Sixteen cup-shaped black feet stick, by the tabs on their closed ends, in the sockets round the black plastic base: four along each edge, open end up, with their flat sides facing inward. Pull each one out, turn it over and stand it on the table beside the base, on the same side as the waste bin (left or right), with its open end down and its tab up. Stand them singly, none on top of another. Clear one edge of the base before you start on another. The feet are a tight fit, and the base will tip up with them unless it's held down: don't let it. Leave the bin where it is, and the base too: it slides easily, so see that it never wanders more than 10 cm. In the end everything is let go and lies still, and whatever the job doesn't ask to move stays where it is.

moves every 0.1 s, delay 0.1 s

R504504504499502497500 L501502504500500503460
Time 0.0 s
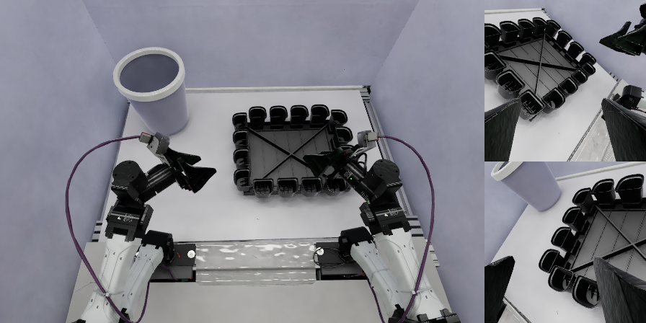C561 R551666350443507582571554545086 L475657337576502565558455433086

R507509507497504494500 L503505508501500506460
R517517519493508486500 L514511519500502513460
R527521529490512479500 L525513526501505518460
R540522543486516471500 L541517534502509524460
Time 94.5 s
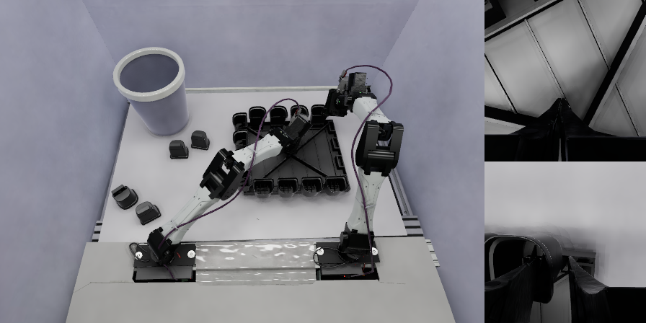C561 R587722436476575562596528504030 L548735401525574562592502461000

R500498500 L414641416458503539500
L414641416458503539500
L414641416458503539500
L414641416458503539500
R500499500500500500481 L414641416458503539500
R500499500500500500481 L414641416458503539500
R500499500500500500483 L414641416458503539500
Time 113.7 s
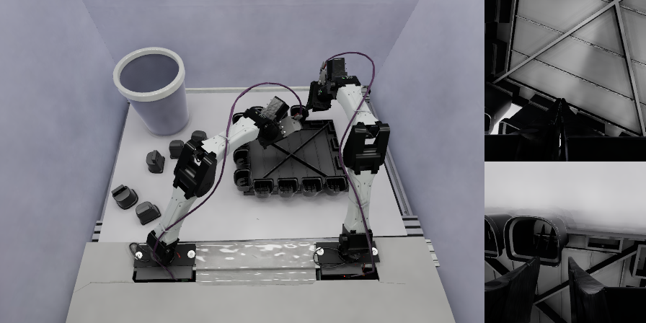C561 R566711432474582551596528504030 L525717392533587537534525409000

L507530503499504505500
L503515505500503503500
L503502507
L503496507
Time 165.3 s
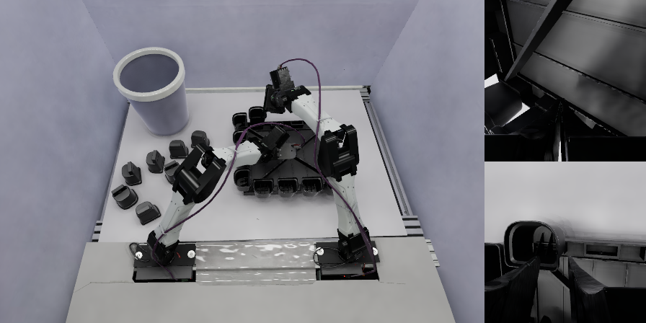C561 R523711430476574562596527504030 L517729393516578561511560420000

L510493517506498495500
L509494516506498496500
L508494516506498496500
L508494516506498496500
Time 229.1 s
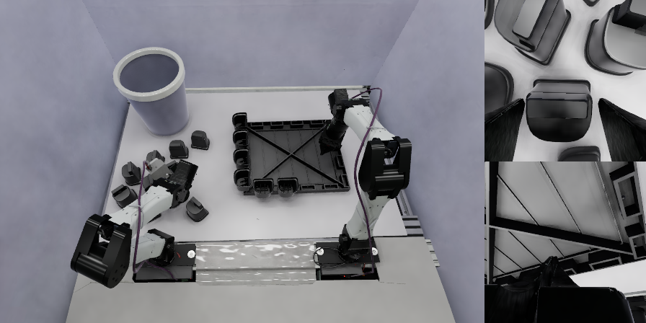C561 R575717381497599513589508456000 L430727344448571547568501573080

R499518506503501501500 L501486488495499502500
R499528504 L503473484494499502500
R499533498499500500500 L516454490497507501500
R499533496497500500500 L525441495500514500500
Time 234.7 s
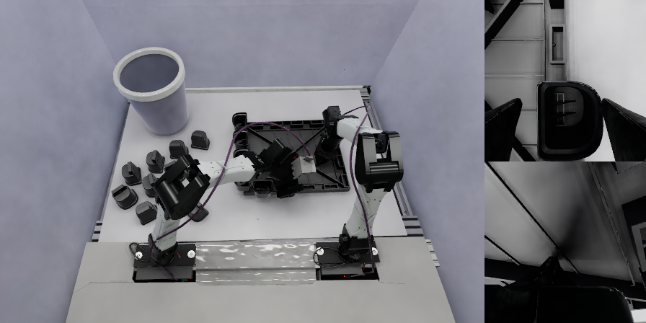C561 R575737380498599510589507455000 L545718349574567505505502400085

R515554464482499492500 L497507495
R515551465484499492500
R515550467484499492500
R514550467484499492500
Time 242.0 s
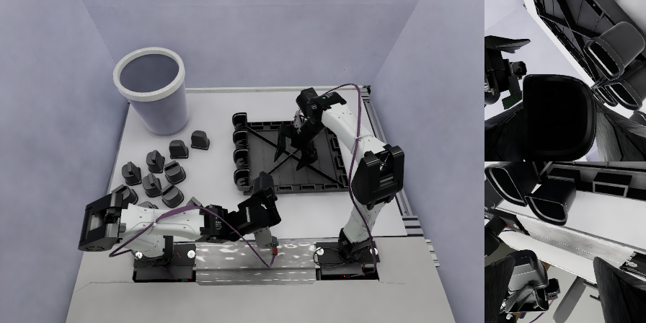C561 R532694355452586482588546487085 L517694328560554559436577496060

R449470449492476535500 L482511501518500513490
R459485453492480530500 L487511502512499510490
R473496464493486521500 L490511504508498508490
R481496477496491516500 L491511504506498507490
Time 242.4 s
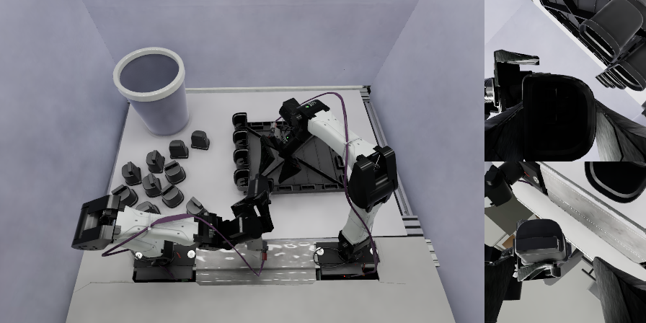C561 R518690339438568461575566497085 L513693327558550565430571509060

R485492489501495513500 L492513503505498506490
R487493492502496510500 L492512503504498506490
R486496491502497508500 L493511503503499505490
R484497490502497507500 L496508502502499504490
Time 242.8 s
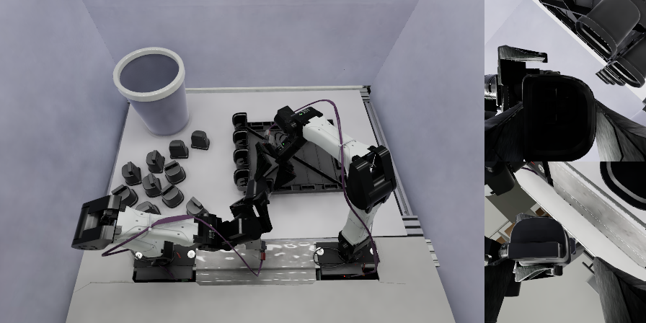C561 R515692336436563456571571498085 L512695327556549566428569510060

R482499489501498507500 L498506501501499503490
R481499489502499506500 L500503501
R483498490502499506500
R485496492503499506500 L502498500
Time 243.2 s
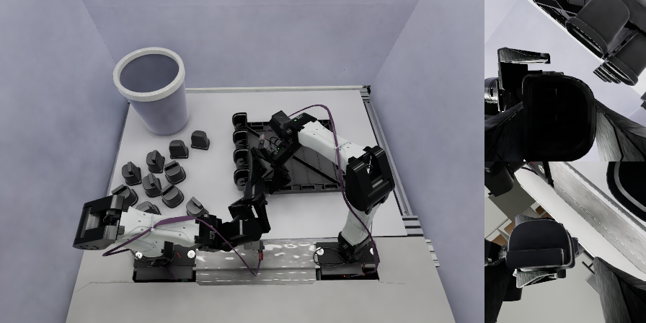C561 R512695334436562455570572498086 L511697328554550568425566511060

R490492496503499506500 L502498500
R493490498503500506500 L502499500
R495489498503499505500 L502499499
R496488498503499505500 L502499499
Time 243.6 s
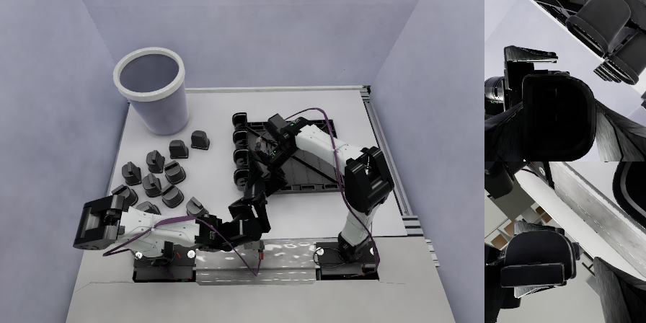C561 R509696332435561455569572498086 L511697328554550568425566511060

R497488498503499505500 L502499499
R497488497503499505500 L502499499
R497489498502499505500 L501499499
R497491497501499504500 L501498499
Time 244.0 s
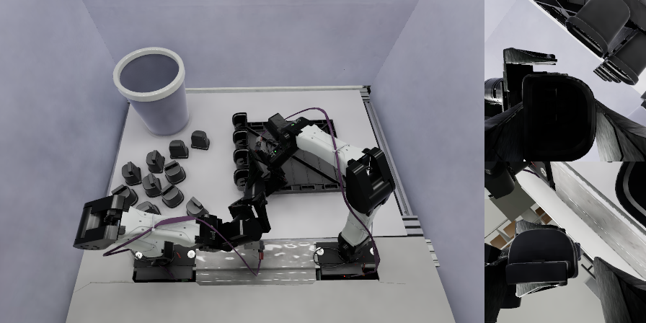C561 R509695332434561456568573500086 L511697328553550568425566511060

R498495498 L501498499
R498498499
hold
hold
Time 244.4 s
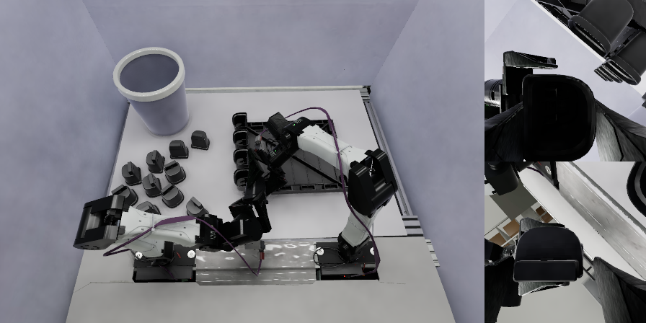C561 R508694331433560456566575501086 L511696328554549568426566511060

hold
hold
hold
R498501501500500500460
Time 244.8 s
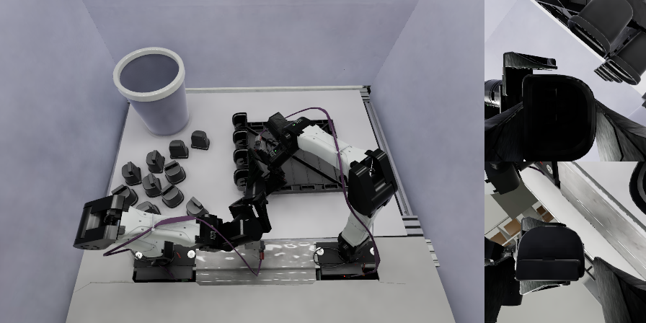C561 R508693331433559456566575500086 L511696328554550568426566511060

R497502501500500500460
R498502502500500500460
R498501502500500500460
R498501502500500500460
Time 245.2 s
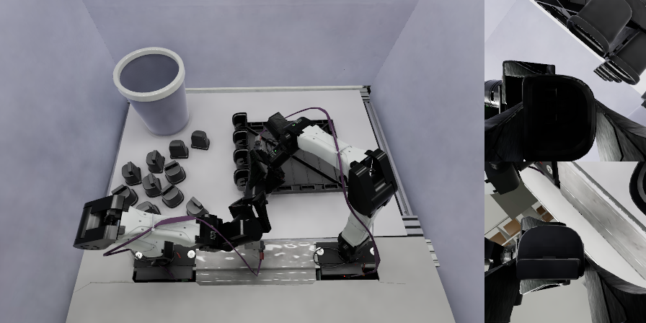C561 R508693331433559456566575501063 L511696328554550568425566510060

R498501502500500500460
R498501502 L500500499500501500527
R498501502 L500500499500501500527
R500500503 L499501499500500500525
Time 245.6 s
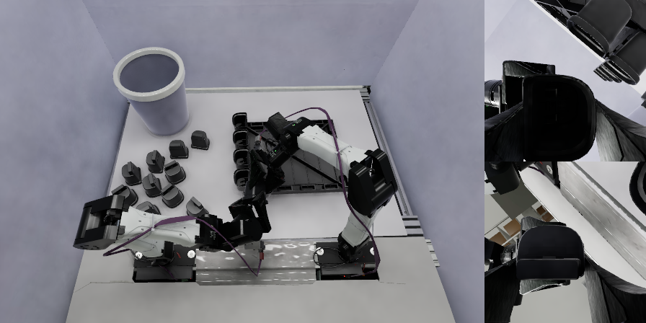C561 R508693331433559456566575501063 L511696328554550568425566511072

R502500505499499499490 L497502499
R499501521505500498490 L494506491499498500500
R496501537510500497490 L491509484498497499500
R480500551525500497490 L480528477489495500500
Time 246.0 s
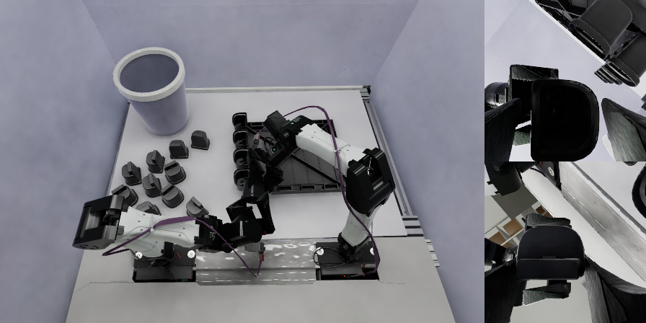C561 R507693332432559456565576501063 L511696327555550567426567511086

R468500559538500497490 L468544477482493502500
R454502560549499497490 L459552484471487503500
R442503559554499498490 L456556487462483505500
R434511560556499498490 L461549490456478505500
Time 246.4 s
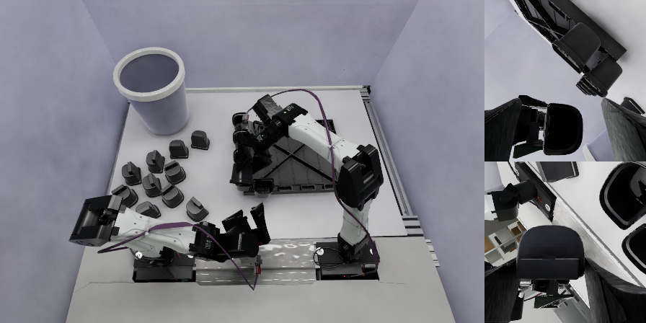C561 R495690347432569476563572528063 L507704318555560558428570496086

R434517566557501499490 L466542491453475505500
R436524574558502500490 L476528492454472503500
R438525579559503502490 L483521490456471503500
R441526581559503504490 L488518491463475505500
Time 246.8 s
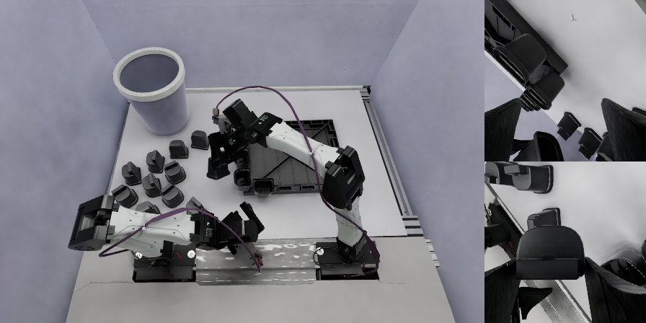C561 R475697357432573504559552562063 L499712317544581540436559451086

R442526580558502505490 L489517493469479506500
R453534571552503505490 L490514494479486506500
R464547560545503503490 L492511496486491505500
R482550544532504500490 L493509496491495504500
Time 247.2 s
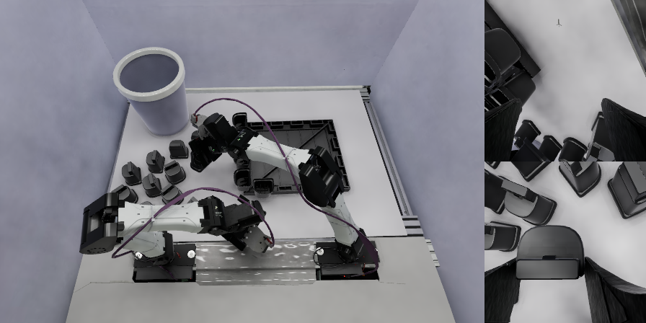C561 R457710372428562531554523581063 L498714317536590526448542426086

R493545532522505499490 L494507498494497504500
R500525525515505500490 L495506499496498504500
R501508521513505502490 L496505500498498503500
R500497519511505503490 L496506501498499503500
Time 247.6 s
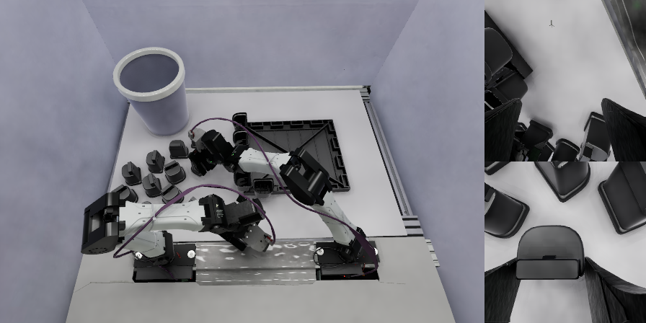C561 R455727376429559538553510584063 L498715316535591522450538423086

R502496518509505502490 L496506501498499503500
R503498516508505500490 L496505501499499503500
R504500514507505500490 L497504500
R505501514507505499490
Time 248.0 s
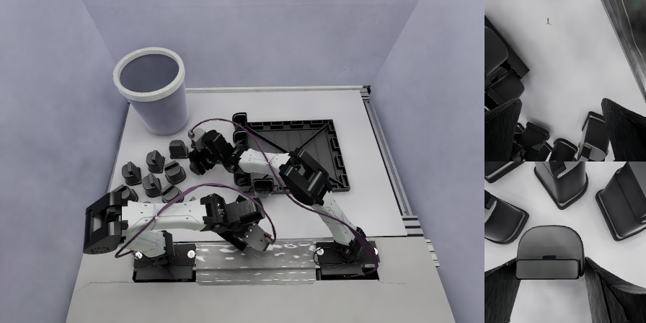C561 R454726377427556540553509584063 L497716316533592522450537422086

R505501514507505499490
R505501512506504499490
R504502509504503499490
R503503506
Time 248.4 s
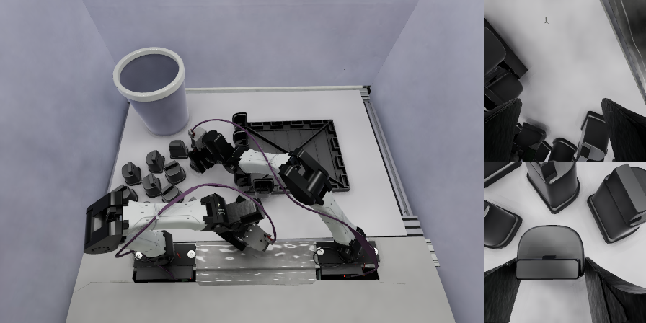C561 R454726380428554545555504583063 L497716316532592521450536421086

R502503504
R502502502
hold
hold
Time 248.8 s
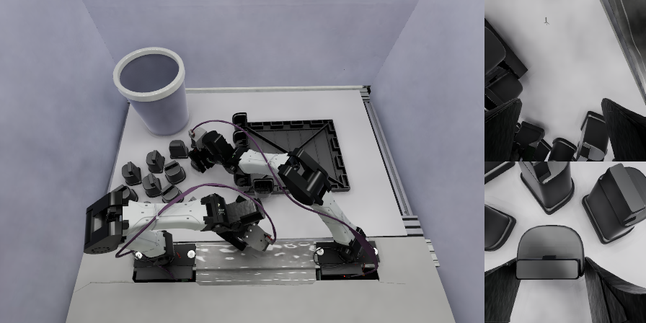C561 R454726381429553547556502583063 L497716316532592521450536421086

hold
R500506499
R500513499
R500512499499500500519
R499509498499500500519
R501501497499500500518 L500500500499500500500
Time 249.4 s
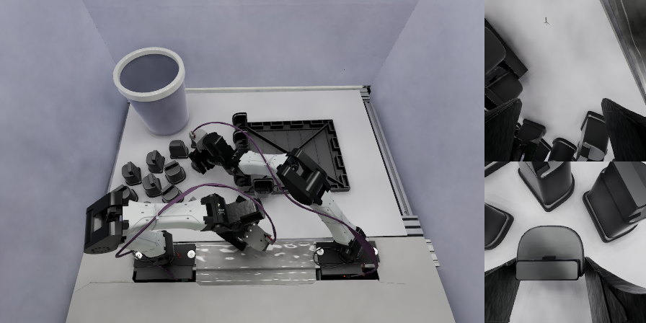C561 R454729381429553547556502583072 L497716316532592521450536421086

R503498496 L499500499
R510486493498500498500 L499496499496497500500
R514472491497501498500 L499491499494495499500
R527452486493505498500 L503481502491492497500
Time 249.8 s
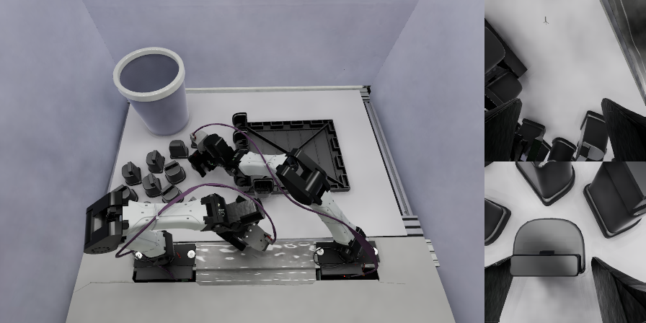C561 R456731380431556546556502583081 L496716316532592521450535421086

R539432483490510498500 L507473504488489496500
R557423482485517498500 L510468507486488494500
R571427484482524498500 L511467507485487494500
R589451486477528495460 L511470508484486494500
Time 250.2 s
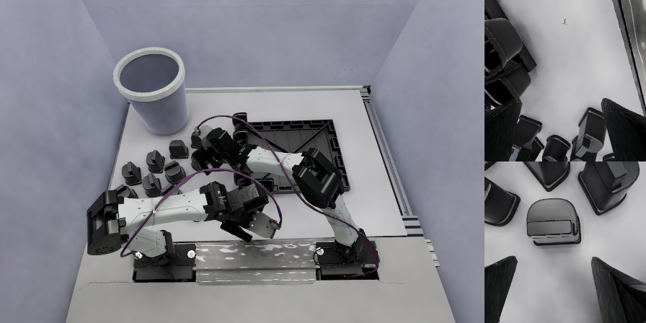C561 R465716375435560546562507578081 L500707319536592517462531413086

R600474486473531492460 L512471508483486493500
R605493485470531490460 L514475510482486492500
R605500481470531490460 L516477512482485491500
R603504479470530490462 L520482516482485490500
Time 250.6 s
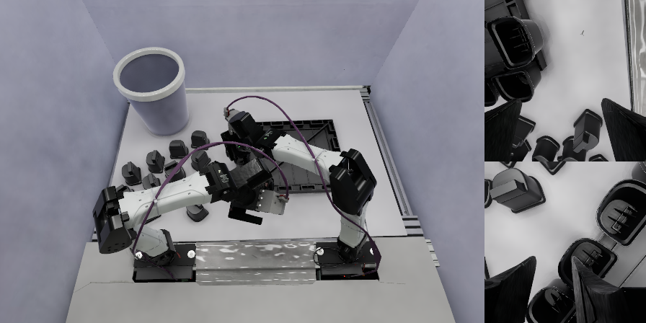C561 R487705376448570549579516560038 L504698324541590513477524406086

R601503477471530492480 L523486519482485489500
R598506477472529493500 L524497523484487489500
R597510475472528494500 L525504525485488489500
R593517475472528494500 L525514525489492490500
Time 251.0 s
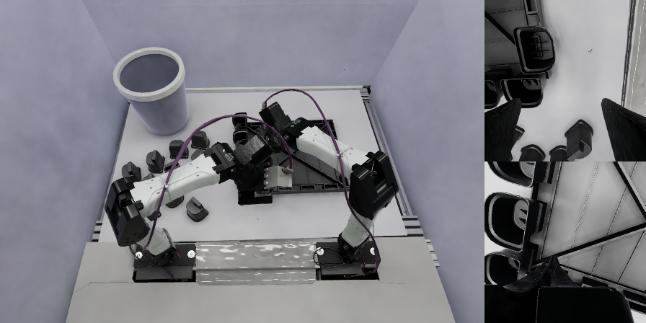C561 R521707376472586543595519525000 L510694333547588507498509400086

R589520475472528495500 L527518526493495491500
R580528478474527496500 L526522525497498491500
R572534481475527497500 L525525523499500492500
R550539482479520498500 L521525518500500493500
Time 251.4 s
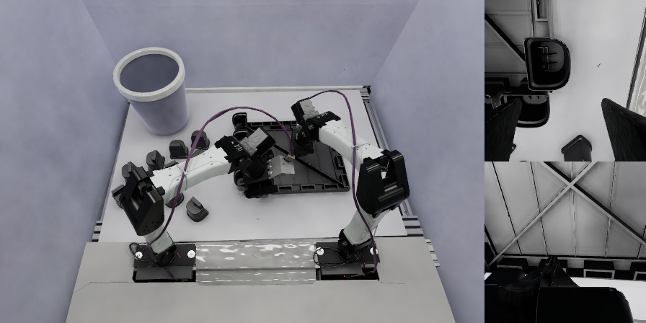C561 R549714376489595530599514492000 L514702341549587504506501400086

R530543483482515498500 L515527513499501495500
R512534480485508499500 L509523506499501497500
R501521484490504501500 L505519502498501498500
R499507490495503502500 L503511500499502498500
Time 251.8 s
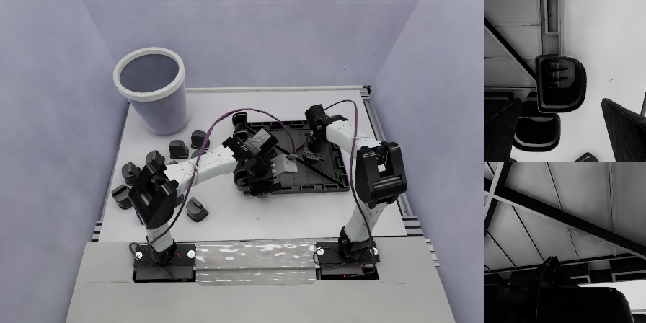C561 R560727373496599516597508476000 L518709345551586505507501400086

R497502491496502502500 L502507500499502497500
R498500490496502501500 L501507499499502498500
R498500489495502501500 L501507498498502498500
R498500489495502501500 L500507498
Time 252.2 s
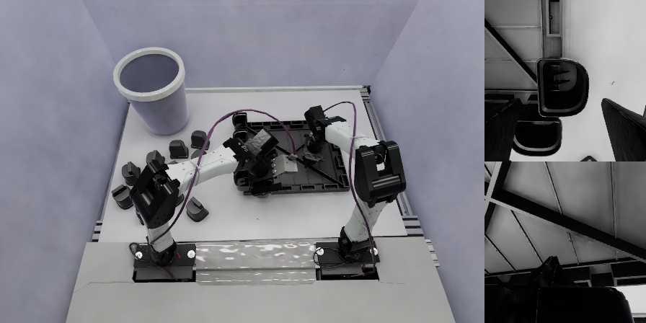C561 R560728374495598517597509476000 L519709345551586505507502400086

R499500489495503501500 L500507498
R499500489495502501500 L500506498
R500500489495502501500 L501504499
R500500490496501500500 L502501499
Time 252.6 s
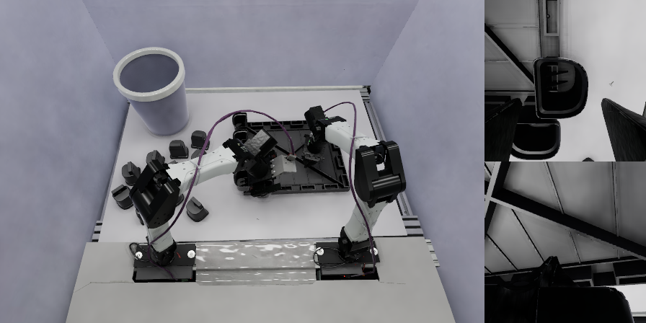C561 R560728373495599516596509474000 L518711345552585503506500400086

R500500493
R501499496
hold
hold
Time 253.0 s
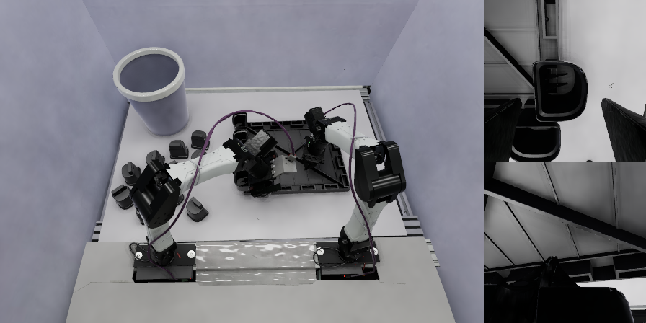C561 R560728371495599512596508473000 L519711345553585503505500400086

R500499502
R500499502
R500499502
R500499502
R500499502
R500499502
R500499502
R500499502
R500499502
R500499502
R500499502
R500499502
R500509503 L500505500
R500519505 L501509500
R500524504 L502513501
R500527503 L505515502
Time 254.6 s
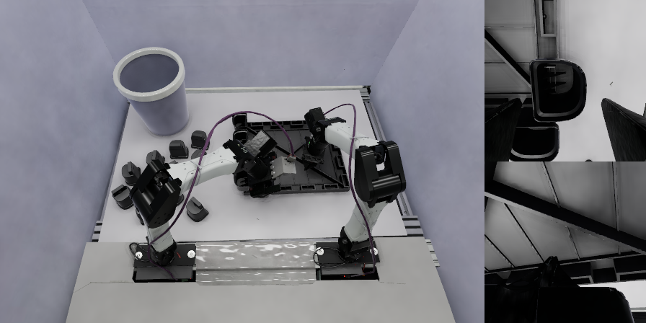C561 R560729371495599513596509473000 L518713344552585502505499400086

R501526501498499499500 L507516504
R502524500 L508516504
R504523497497499498500 L509514505502499498500
R505522493496499497500 L509513505502498498500
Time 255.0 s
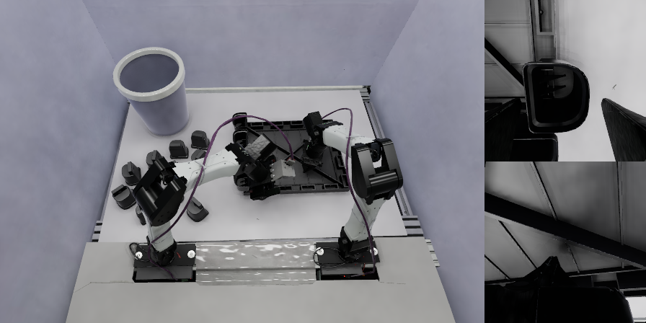C561 R560735371495599512596508473000 L518718344551586501505498400086

R506522491495499496500 L509510505502498498500
R508523490494499496500 L508508504502498498500
R510523489494499495500 L507504503502498498500
R512527485492499494500 L506502502
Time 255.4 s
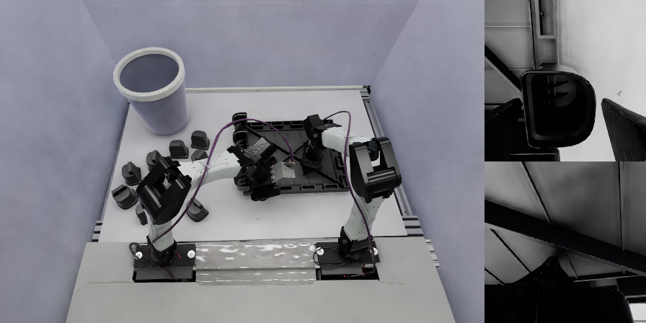C561 R560737370495599510596507473000 L519721345552586502505499400086

R513533480490499492500 L505500502
R516539475488498491500 L505499502
R519544470486498490500 L505499502
R522549466484499488500 L504499502
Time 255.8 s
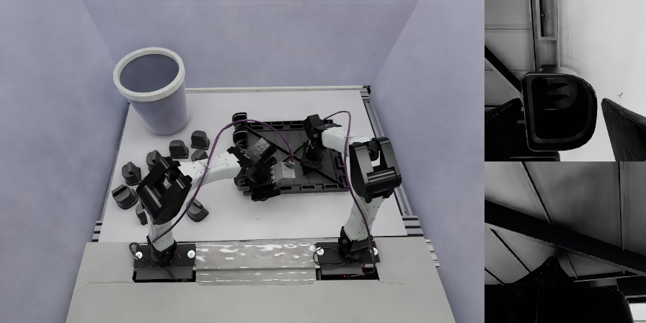C561 R560737370495599510596507473000 L519722345552585502506499400086

R522548466484499488500 L504500502
R521548467484498488500 L502500502
R521545469485499489500 L501500501
R522544469486499489500
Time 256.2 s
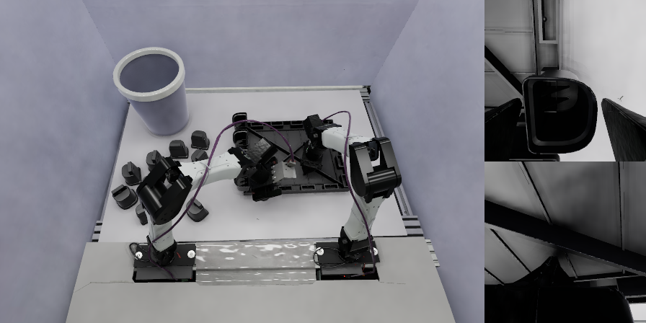C561 R560737370495599510596507473000 L520722345553585503507500400086

R522545468485499489500
R521544469486498489500
R520545469485498489500
R520544469486498489500
R521545469485498489500
R521545469485499489500
R521545469485499489500 L500500500500501500460
R521544469486498489500 L500501500500501500460
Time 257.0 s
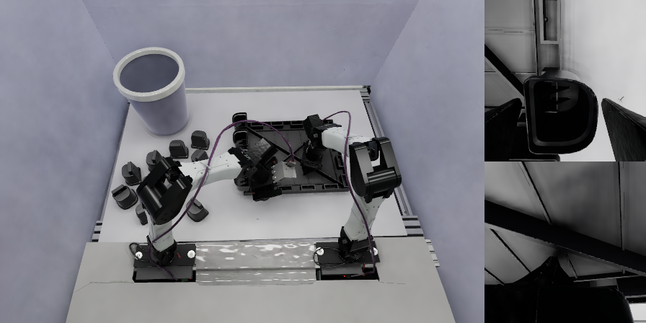C561 R560737370495599510596507473000 L520722346553585504507500400080

R521545468485498489500 L500500500500501500460
R521544469486498489500 L500500501500501500460
R521545469485498489500 L500500501500501500460
R521544469486498489500 L500500501500501500460
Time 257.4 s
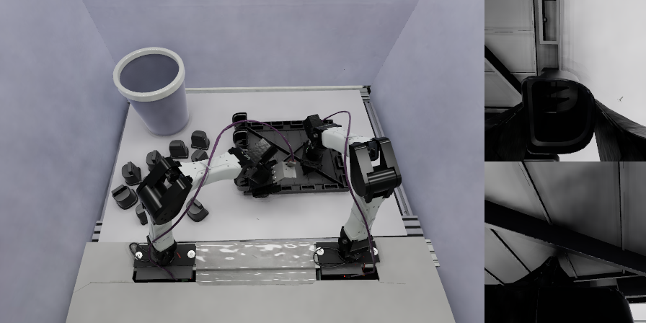C561 R560737370495599510596507473000 L520722345553585504507500400060

R521545469485498489500 L507490505503501497490
R521544469486498489500 L513480509505501493490
R521545469485498489500 L520467514509502488490
R521544469486498489500 L528453519512502484490
R521545469485498489500 L531441521514503481490
R520544469486498489500 L535428523516503478490
R521545469485498489500 L534420523516503478490
R521544469486498489500 L534411522516503478490
R521545469485499489500 L534411522516503478490
R520544469486498489500 L534415522516502477490
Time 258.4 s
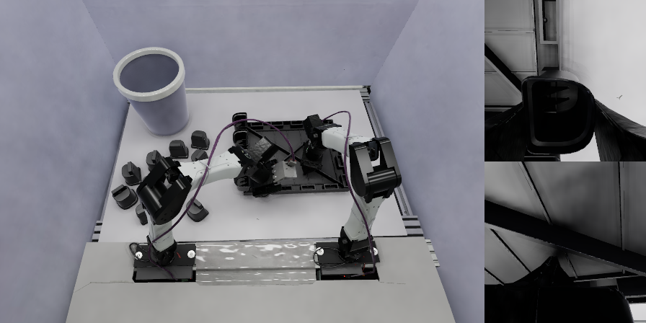C561 R560737370495599510596507473000 L521720346552585503506500400060

R521545469485498489500 L534420522516502476490
R521544469486498489500 L530429520515502478490
R521545469485499489500 L518453510510502486490
R520544469486498489500 L509473504505502492490
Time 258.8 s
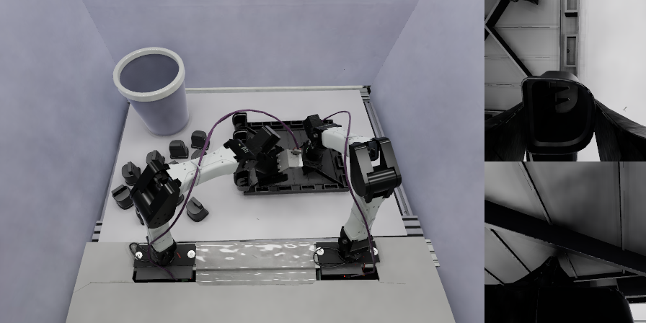C561 R560737370495599510596507473000 L527705351564576512506510401060

R521545469485498489500 L506480502503501494490
R521544469486498489500 L506481501502501495490
R521545469485499489500 L505484502502500495490
R521544469486498489500 L503490501501500497490
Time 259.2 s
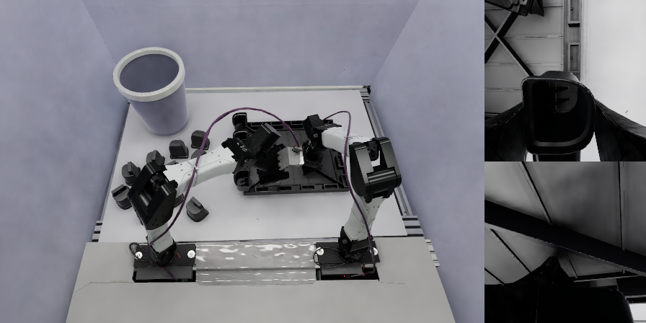C561 R560737370495599510596507473000 L529701351567573513506513401060

R521545469485498489500
R521544469486498489500 L498504499
R521545469485498489500 L498506499
R521544469486498489500 L498506499
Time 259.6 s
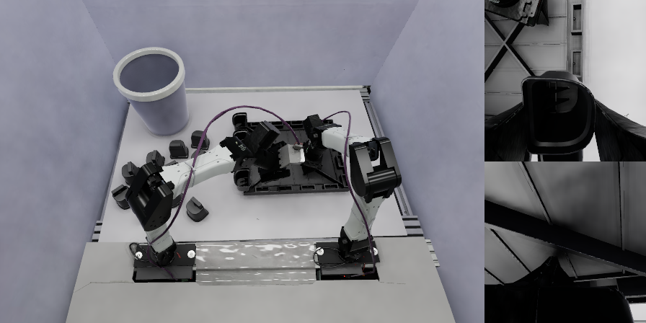C561 R560737370495599510596507473000 L530698352570570514506514401060

R521545469485498489500 L499505499
R521544469486498489500 L498505499
R521545469485498489500 L498505500
R520544469486498489500 L498505500
R521545469485498489500 L499505499
R521544469486498489500 L499505499
R521545469485499489500 L499505499
R520544469486498489500 L498505500
R521545469485498489500 L499505499
R521544469486498489500 L499505499
R521545469485499489500 L499505499
R517536476489499491500 L499501499
R513529484492499493500 L500498499498499500490
R509521489494499495500 L505484503496496490490
R506515493496499497500 L510471508494492480490
R503503497498499498500 L508460515491487470490
R500490500500499500500 L502453521490483463490
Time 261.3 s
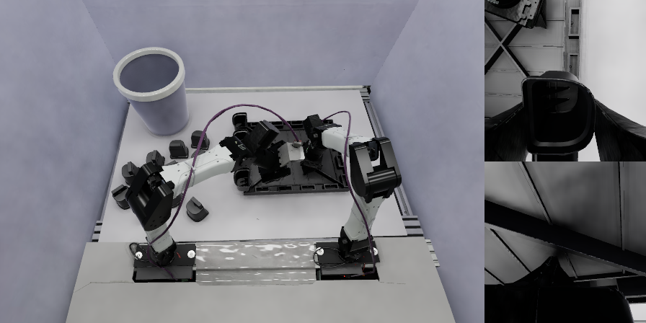C561 R560737370495599510596507473000 L531698352573567513511508401060

R496475499499501504500 L498446525490481458490
R492460499499503509500 L499441527491481455490
R486436504500510520500 L501439527492482454490
R481419510502517529500 L500439526492482454490
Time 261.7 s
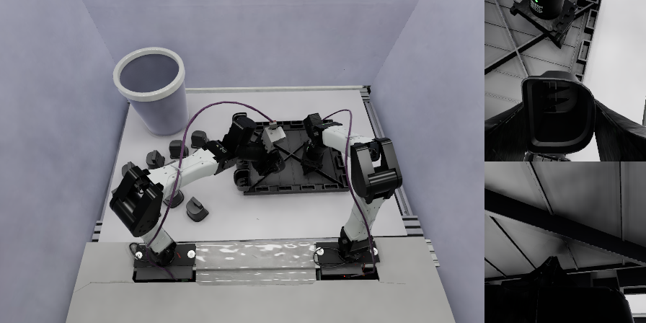C561 R559733369492599509596510472000 L527692359586545524532488406060

R480409512501522536540 L497438526493482454490
R478406510499523540540 L494435526493481454490
R473406506495521543540 L491432528494480453490
R469405504493519545540 L488430530493477452490
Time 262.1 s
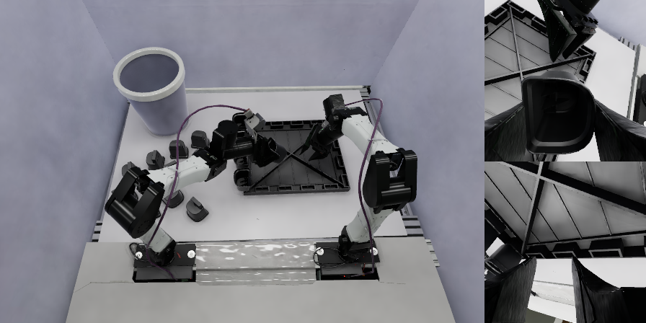C561 R556708375466592519581539455040 L526685366591518537541463417060

R465403503491516548540 L485435531493476453490
R463401502490514550529 L483444532491476455490
R458408502490510549509 L485459528492479462490
R455415503491507548500 L486470523492482468490
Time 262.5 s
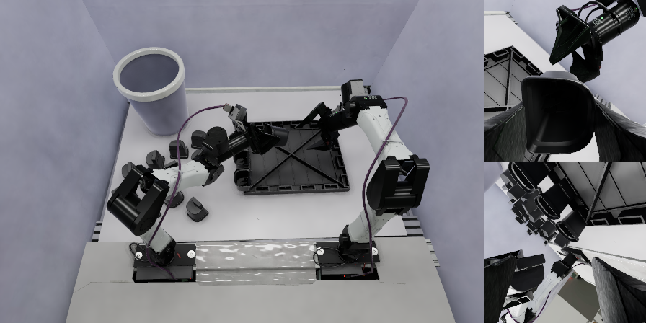C561 R549687378439576522554561442082 L525673372585491552539442428060

R453439501492503538500 L489477514496486477490
R454459500495500529500 L491482508498490484490
R461479495496497519500 L494485503501493489490
R470489495497497513500 L495488501502495493490
